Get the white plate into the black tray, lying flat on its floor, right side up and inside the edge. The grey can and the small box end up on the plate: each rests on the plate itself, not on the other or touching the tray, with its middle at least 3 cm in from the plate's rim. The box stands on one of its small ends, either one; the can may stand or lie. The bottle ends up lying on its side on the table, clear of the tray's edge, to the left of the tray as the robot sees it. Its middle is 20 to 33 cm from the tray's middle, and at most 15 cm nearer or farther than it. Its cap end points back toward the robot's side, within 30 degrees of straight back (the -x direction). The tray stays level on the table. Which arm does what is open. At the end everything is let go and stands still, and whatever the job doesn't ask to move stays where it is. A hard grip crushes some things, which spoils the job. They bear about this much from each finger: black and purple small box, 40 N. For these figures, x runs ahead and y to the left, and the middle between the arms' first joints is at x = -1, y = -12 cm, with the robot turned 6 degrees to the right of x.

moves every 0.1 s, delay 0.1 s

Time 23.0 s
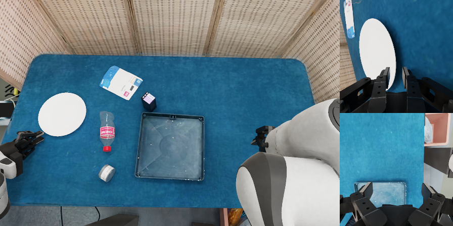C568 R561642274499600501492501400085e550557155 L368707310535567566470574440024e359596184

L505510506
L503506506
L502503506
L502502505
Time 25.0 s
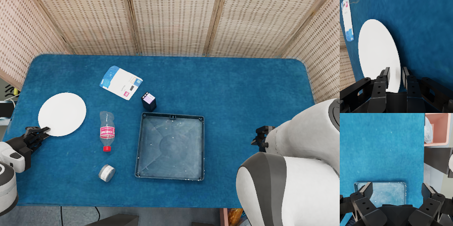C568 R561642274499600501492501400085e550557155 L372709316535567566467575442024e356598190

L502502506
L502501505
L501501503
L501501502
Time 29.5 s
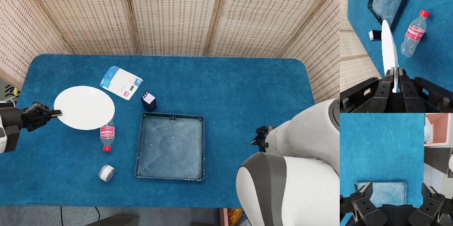C568 R561642274499600501492501400085e550557155 L409662317563568538442574464006e369581182

L541498497501521499494
L544498497501523498494
L546499496501525498494
L539499496501522498494
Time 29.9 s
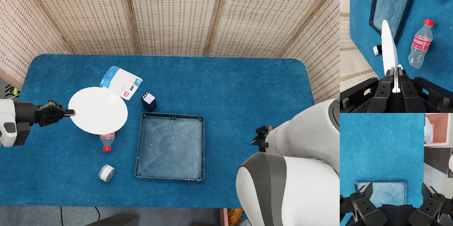C568 R561642274499600501492501400085e550557155 L421661317569568525437574476006e366582189

L542499497501523498494
L545498496501524498494
L539498495501521498494
L542498496501523498494
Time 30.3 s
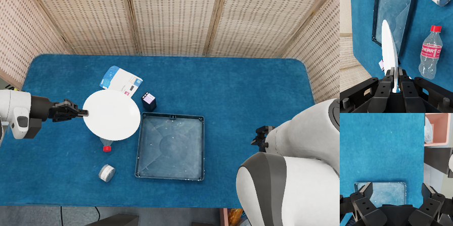C568 R561642274499600501492501400085e550557155 L433661317573568512433574488006e364583198

L544498495501525498494
L537499495501522498494
L540498496500523498494
L543498496500524498494
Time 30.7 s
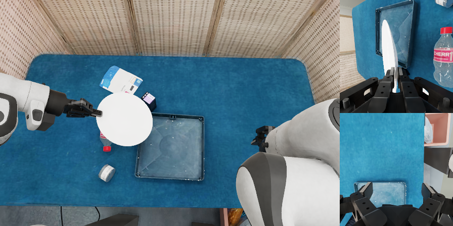C568 R561642274499600501492501400085e550557155 L445662316573568496432573503006e363584210

L537498495500521498494
L540497496501523498494
L542497495501525498494
L535497494500522497494
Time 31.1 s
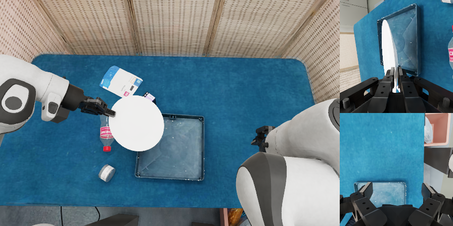C568 R561642274499600501492501400085e550557155 L455662316571568484433573514006e365585221

L539497495500523497494
L542497496500524497494
L535496495500521497494
L538498496500523497494
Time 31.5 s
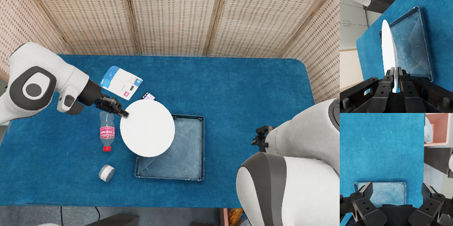C568 R561642274499600501492501400085e550557155 L467662316567568470437573526006e368586233

L540501496500525497494
L533501496500522497494
L533510497500519497494
L532518497500517497494
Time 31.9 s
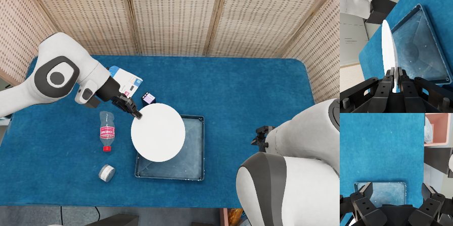C568 R561642274499600501492501400085e550557155 L477664315560568459442573537006e374588245

L527521496500515497494
L520529495499512497494e505528529
L514531495499508496494e499531523
L509531496499506495494
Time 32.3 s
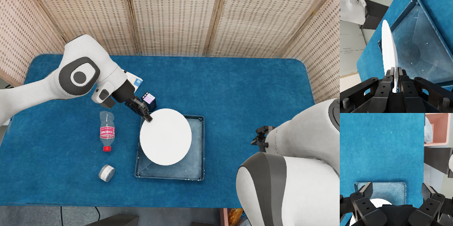C568 R561642274499600501492501400085e550557155 L483674315555569453445572542006e378593254

L508527498499504495494
L507515499500503495494
L507510500501503496494
L506507500502503496494e496516505
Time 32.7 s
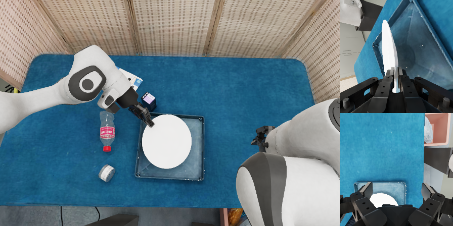C568 R561642274499600501492501400085e550557155 L484684314556567451446574541006e377599258

L505507501502503497494e496515505
L506506500502503497494
L507505500501503497494
L507505500501502497494
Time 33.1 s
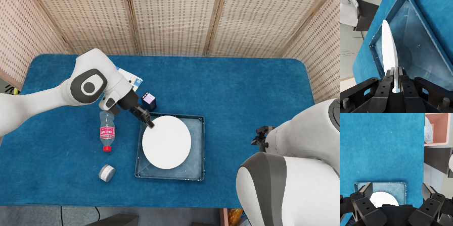C568 R561642274499600501492501400085e550557155 L484687314556568452447574542006e376602258

L507504500501502497494
L506504500501502497494e498514504
L506502500501503497494e497514504
L506499500501502497494
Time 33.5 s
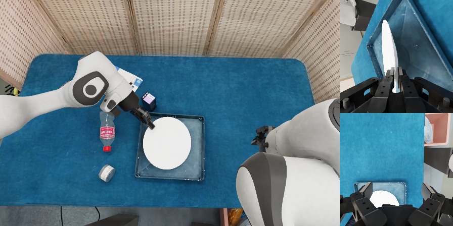C568 R561642274499600501492501400085e550557155 L484690314556568452447574543006e376604259

L506496500500502497494
L505495500
L505494500
L504494500
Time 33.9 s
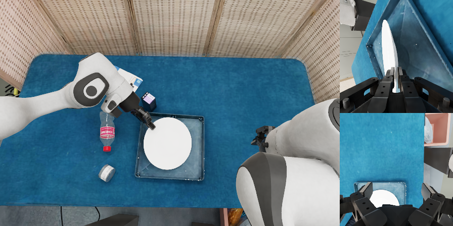C568 R561642274499600501492501400085e550557155 L484690314556567452448574542006e375606260

L504494500
L503494500
L501495499
L500497498
